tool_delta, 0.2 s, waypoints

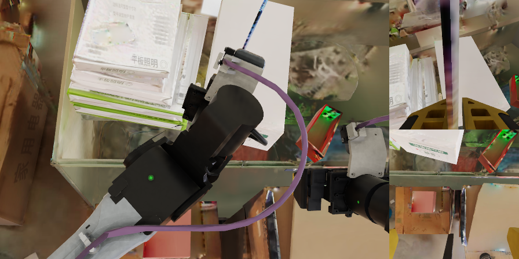R 287 551 146, -4 89 46, 100 2 6, 93. L 110 491 281, 33 40 86, 93 3 -37, 4. Camera 856, 10 92 38, 99 -11 0

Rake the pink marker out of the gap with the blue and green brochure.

R500500500 L515505492499506498496
